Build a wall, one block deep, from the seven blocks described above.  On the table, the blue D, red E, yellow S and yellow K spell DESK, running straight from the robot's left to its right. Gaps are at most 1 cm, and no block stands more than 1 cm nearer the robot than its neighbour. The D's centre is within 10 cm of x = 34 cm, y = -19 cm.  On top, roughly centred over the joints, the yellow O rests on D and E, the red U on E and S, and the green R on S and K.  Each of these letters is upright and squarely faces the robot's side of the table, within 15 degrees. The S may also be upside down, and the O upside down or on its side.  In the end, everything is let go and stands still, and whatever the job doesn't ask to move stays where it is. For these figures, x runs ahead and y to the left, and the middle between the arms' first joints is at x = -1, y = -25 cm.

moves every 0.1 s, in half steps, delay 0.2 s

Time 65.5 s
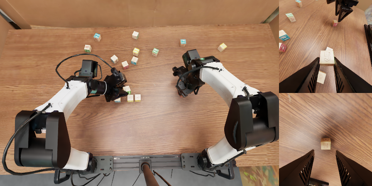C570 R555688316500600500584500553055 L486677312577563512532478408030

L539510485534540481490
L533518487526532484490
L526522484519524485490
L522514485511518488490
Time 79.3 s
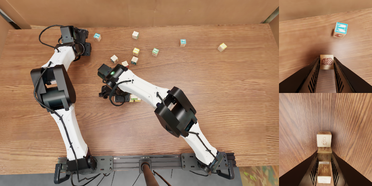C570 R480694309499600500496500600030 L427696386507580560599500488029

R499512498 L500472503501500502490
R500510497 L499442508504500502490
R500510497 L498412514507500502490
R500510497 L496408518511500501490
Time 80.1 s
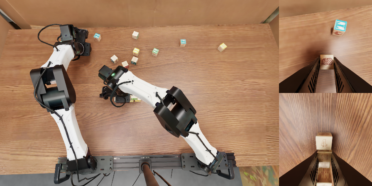C570 R480696309498600501496499600030 L427696384508583556599499488029

R499506498 L496390524518502504490
R502506499 L497364522518504504490
R500506500500502500527 L505362503518516504490
R500506500500502500527 L516374488518528504490
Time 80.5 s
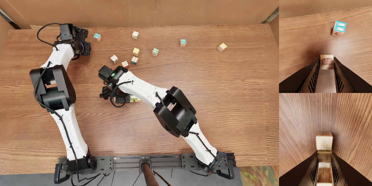C570 R480697309498600501496499600030 L427693384508583555599499487029

R502504499499502498516 L524408463514540502490
R502504499 L532446441508548501490
L537478427503554500490
R502504499 L542488424503558500490
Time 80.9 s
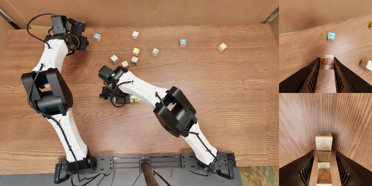C570 R480697309498600501496499600055 L428680383512580559598501478029

R497474502501500502500 L540484435506554501490
R494444505502500503500 L537476447509550498490
R484416512506500508500 L532472454510546500490
R475418520510500513500 L525470467509534498490
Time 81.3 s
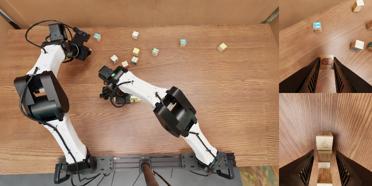C570 R481696309499600500496500600055 L433682369528582550588499453029

R490408513511504517539 L524474463509534498490
R508398504511508517539 L528478458509536498490
R517382499511512520517 L529482449508538497490
R537390491513520526500 L532484447508542497490
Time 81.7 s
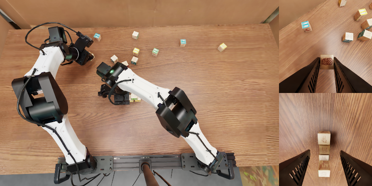C570 R480690310498600501497499600085 L437683363536582544578499438029

R558412482512526531500 L532486444509546498490
R558438487508526527500 L528482455510538497490
R566454486507528528500 L523492464512534498490
R569470484508530532500 L521504468510530497490
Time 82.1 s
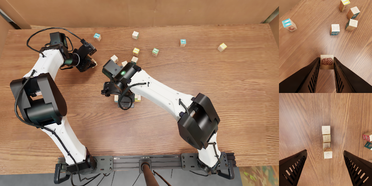C570 R486677307488599508504493600093 L441686354544583535565497424029

R559474481504526525500 L517504474508522497490
R560470483507528528500 L514508482506514495490
R560474483510530535500 L509514493506508495490
R559478481506526526500 L508512497506506495490
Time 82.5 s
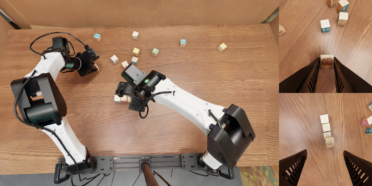C570 R497675304477596515519490598093 L443689350548582530555499416029

R560476483507528528500 L506506495503504495490
R560478483510528533500 L508504494502504493490
R556482481506524526500 L508502494499502493490
R558478482507526528500 L506500495499502493490
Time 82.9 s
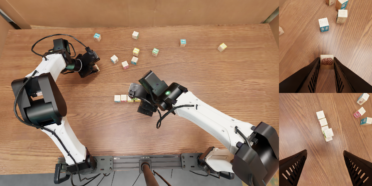C570 R506675301466591524533488593093 L443691350548582531553501415029

R560482483509528534500 L506500495499502493490
R556486484507524528500 L506500495499502493490
R558484482508524529500 L506500495501502494490
R558486482509526531500 L506502495
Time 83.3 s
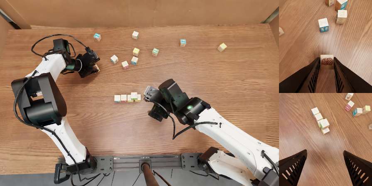C570 R518674297459585533548489587093 L443691350549581531553501415029

R552488482506522526500 L503504495
R542486485506520526500
R537488489507518525500
R538490487506516523500
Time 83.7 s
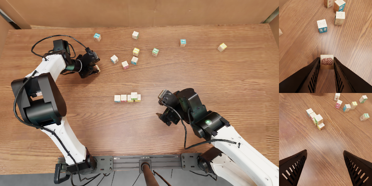C570 R527673295454578543560492580093 L444691349551580531552500415029

R530488489506512521500
R519488492505510516500
R515490493504508515500
R515492496504508515500
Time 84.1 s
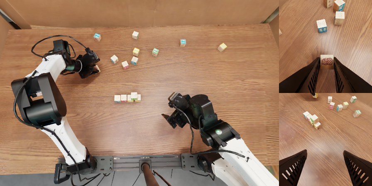C570 R534673293451572549568496574093 L444691349551580531552500415029

R516492495504506512500
R515492493504506512500
R513490494504506512500
R512496493503504510500
